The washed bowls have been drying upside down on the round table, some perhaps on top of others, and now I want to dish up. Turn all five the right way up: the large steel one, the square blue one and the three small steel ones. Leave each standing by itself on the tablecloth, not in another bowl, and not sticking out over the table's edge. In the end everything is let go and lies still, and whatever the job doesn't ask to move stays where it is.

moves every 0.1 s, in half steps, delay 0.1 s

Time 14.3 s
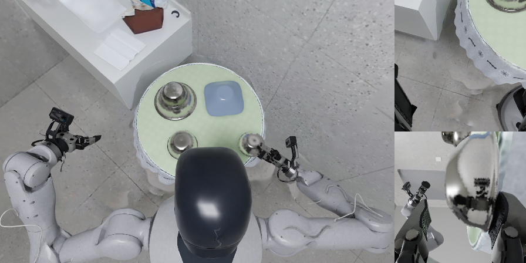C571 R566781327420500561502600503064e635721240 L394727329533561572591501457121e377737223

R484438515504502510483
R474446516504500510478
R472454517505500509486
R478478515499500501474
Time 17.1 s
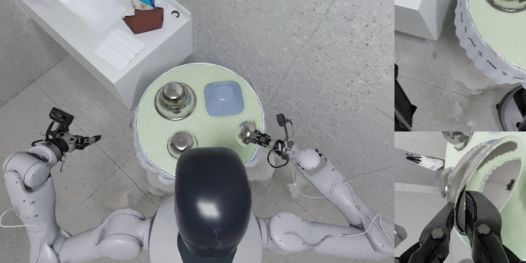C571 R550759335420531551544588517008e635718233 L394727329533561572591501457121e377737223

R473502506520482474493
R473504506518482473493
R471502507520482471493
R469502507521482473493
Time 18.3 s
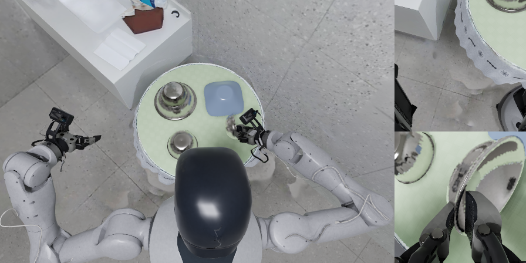C571 R535764339430559541567533567008e633720255 L394727329533561572591501457121e377737223

R463506504520480471494
R463506504518480473493
R462506505520482474493
R464510505520482474494
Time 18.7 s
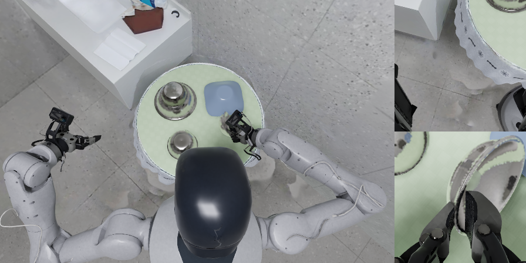C571 R529766341438566542562509578008e630719265 L394727329533561572591501457121e377737223

R463512504518480473493
R464512505518480473493e474506551
R466510504518482473494e471506551
R466510504520482474494
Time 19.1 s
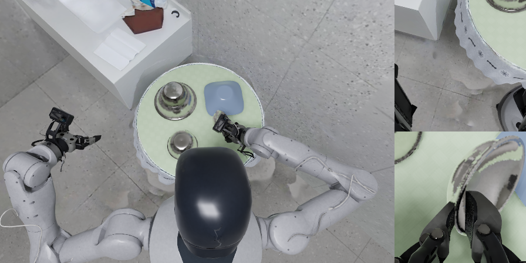C571 R523768342446572544552488584008e626719273 L394727329533561572591501457121e377737223

R466510504520480474493
R467512503518480473493
R469512504518482473493
R470512503518482473494
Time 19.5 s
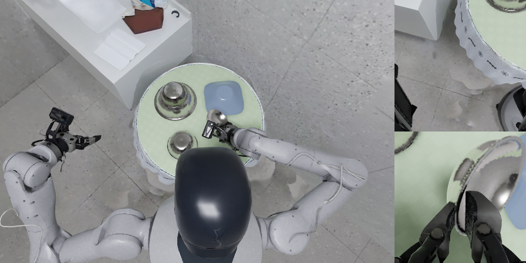C571 R517770343456575548535465587008e619718283 L394727329533561572591501457121e377737223

R472512502518482473493
R473512503518482473494
R474514505520482471493
R476514503520482471493
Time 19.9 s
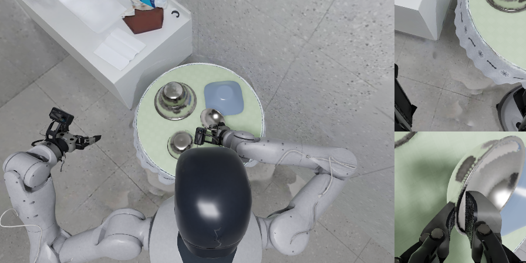C571 R512773345465576554515448584008e612716291 L394727329533561572591501457121e377737223

R479516500518480473493
R480516502518480473493e462500529
R487520501515486478493e471506521
R489524497508492488493
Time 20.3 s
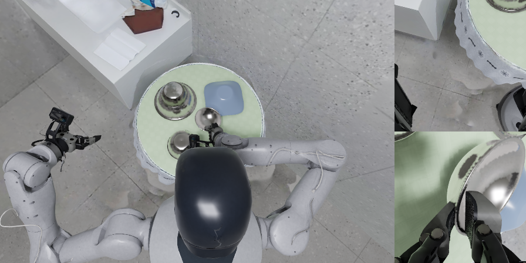C571 R509776346472574561494435576008e605714297 L394727329533561572591501457121e377737223

R494524497505494490493
R496520501505496493493
R497518500505496493493
R496518498505496493493
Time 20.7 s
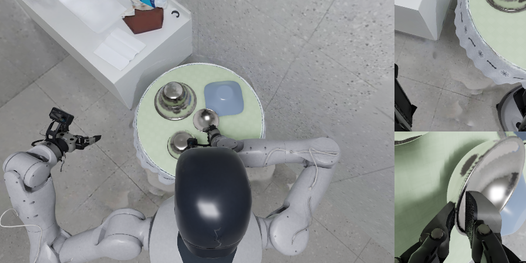C571 R508779346474573563486433573008e602715299 L394727329533561572591501457121e377737223

R496518498503496492493
R497514500503498494493
R499508499
R499504499
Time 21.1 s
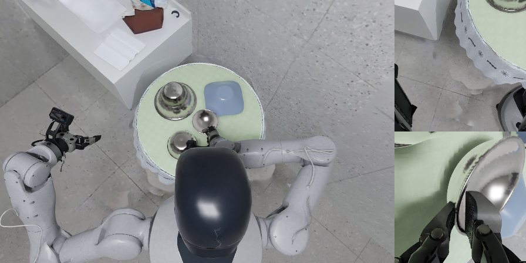C571 R508782346476572564482431570008e600716300 L394727329533561572591501457121e377737223

hold
hold
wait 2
R500500500500500500514
R500500500500500500514
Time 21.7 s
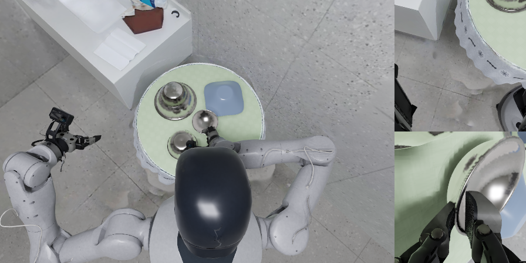C571 R507782346476572565482431570008e600716301 L394727329533561572591501457121e377737223

R500500500500500500512
hold
hold
hold
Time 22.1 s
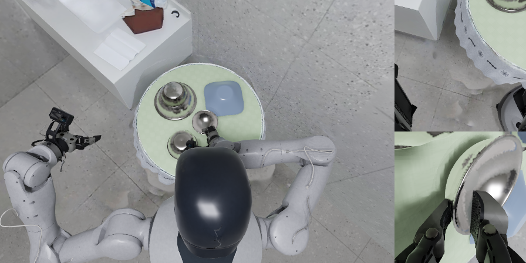C571 R507782346476572565482431570021e600716301 L394727329533561572591501457121e377737223

hold
R501498499500500500519
R502496496500500500520
R505478479500500500517
R510462466500500500506
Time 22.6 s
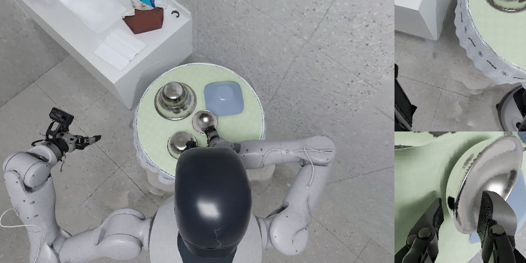C571 R508782344476573564482431570040e600715300 L394727329533561572591501457121e377737223

R509422462500500500519
R510394464500500500517
R502422485503498503511
R500468500
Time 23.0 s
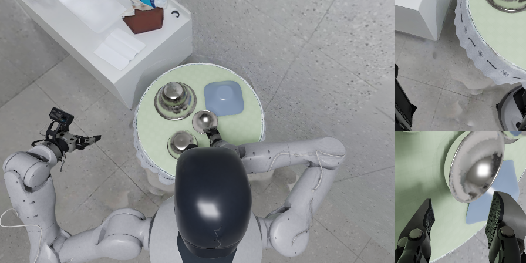C571 R509768337477573564481432571059e603710298 L394727329533561572591501457121e377737223

hold
hold
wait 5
R497498508492508512500 L505504506505500490500
R495496515486518523500 L512506510512502481500
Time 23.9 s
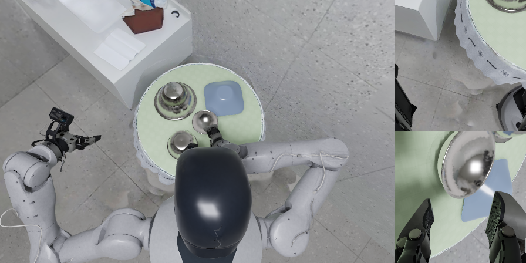C571 R509766337475573563483432572060e604709297 L395727329533561572591501458121e377738223

R496498525483522529493 L514512512512502475500
R493502528482522527493 L515512513511502474500e514518479
R496502531483522526491 L515514516511502476494e511510482
R492502529483518526495 L515520516507502478494
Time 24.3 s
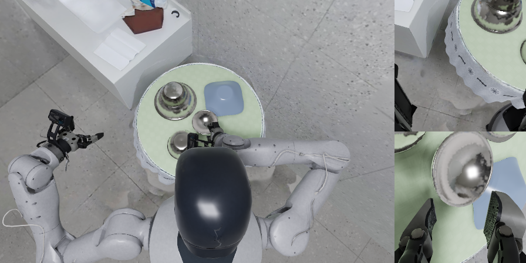C571 R508765342470575558507440580053e606712296 L398728332544547577589490455120e380742220

R496504520489514518500 L512516510502502485500
R498504521491512514495 L514514512502504487500
R493506520488512516495 L516510518505504485500
R495504527488514519500 L516516518502504482500
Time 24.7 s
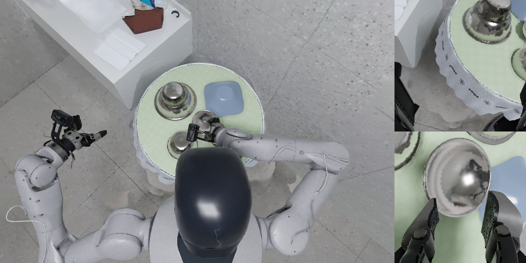C571 R506765346465576555522450584047e607715296 L401731335550539577586481453116e381744219

R498504515492510512500 L511510509501502489500
R498504515492508510500 L511510512499502490494
R495504518491510514500 L515510516502504487494
R495504524489512515500 L519516518501504486500
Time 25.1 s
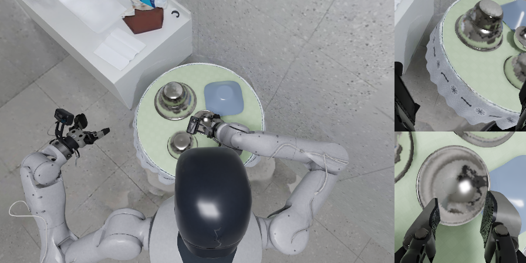C571 R505765350461575553533458584046e607717296 L404733338555533577583474451112e382745219

R495504518491510514500 L518514516499504487500
R493502520492510512492 L518512516498504489500
R492504518492510512492 L516512518498504489500
R491504519491510514495 L519514518498504489500
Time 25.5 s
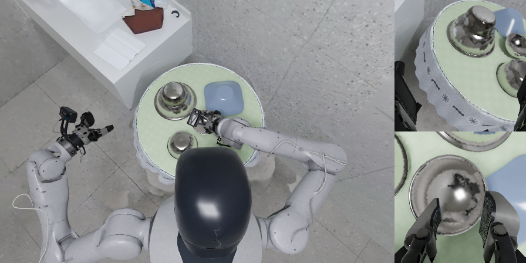C571 R504766355457574551543467584041e607720296 L408736342560528575579466449110e381745221

R492506518491510514500 L519514518498504489500
R495504513494506508500 L514508512499504493500
R494504511494506508500 L512510513499504493494
R492502515492508510500 L516510518498504491494
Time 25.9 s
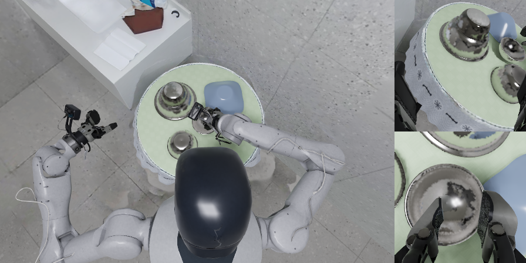C571 R504766358454573550551475583039e606722296 L411738345564525573575460448109e380744223

R492504518491508511500 L519514518495504491500
R492504518492508512500 L519514518495504491500
R494506517494508511500 L516514518495504491500
R492506515491508511492 L516512518495504491500
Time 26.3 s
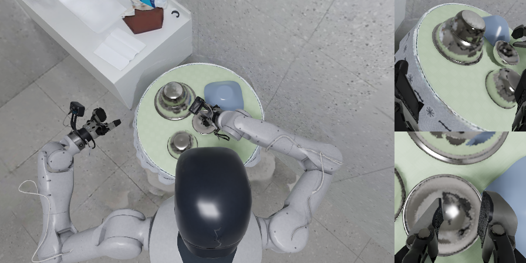C571 R502766362451572549557484580039e605724296 L415740348567522570571454447105e379743227

R492504515491508511492 L518512519495504491500
R492504518492508512495 L519514518495504491500
R492504518492508512500 L519514518495504491500
R494506517494508511500 L516512518493502493500
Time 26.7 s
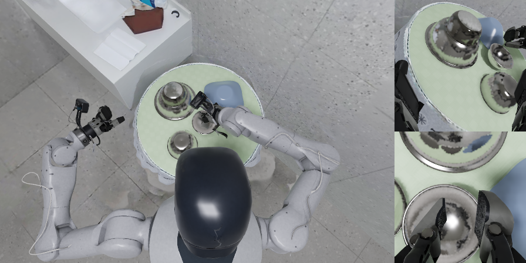C571 R501766365448571548563493578031e604726297 L418743352571520568566447447105e377741231

R492504515494508511495 L516512518493502493493
R492506515491508511495 L518514519493504493493
R492504518491508511500 L518516519493504493500
R491504519492510512500 L518512519493504493500
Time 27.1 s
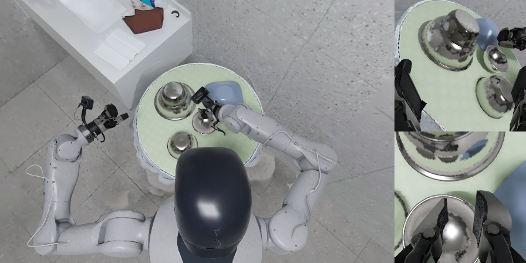C571 R500767369445569548567502574027e603728297 L422746355573520565562441449099e376739235

R491504517492508512500 L518510516493504493500
R491506514491508511500 L516510518493502493500
R492504518491508511500 L518514519493502493500
R491504517492508512500 L519514521493502493500
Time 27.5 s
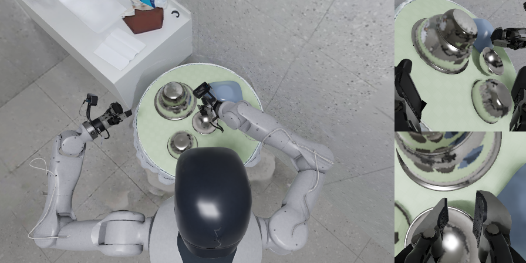C571 R499767373443567548571512569027e601731298 L426748358576519563557435450099e376739240

R492506518492510512500 L519514521492502491500
R494506514492508510500 L515510516493504493500
R492506515491506511492 L516510518493502493494
R491504517492508512492 L518510519492502491494
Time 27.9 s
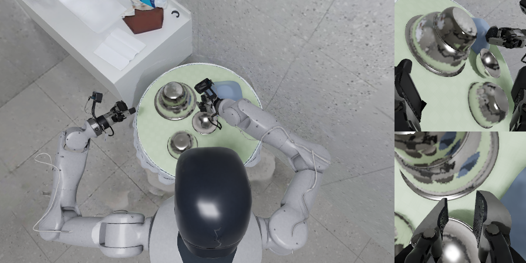C571 R498768376440565548574520564027e600733298 L429751361578518560553430452099e378742244

R491506519492510512495 L520512519491504490500
R491506517491510514500 L519512521492502491500
R492506512492506510500 L515508516495500494500
R492506512492506510500 L515510513493502493500
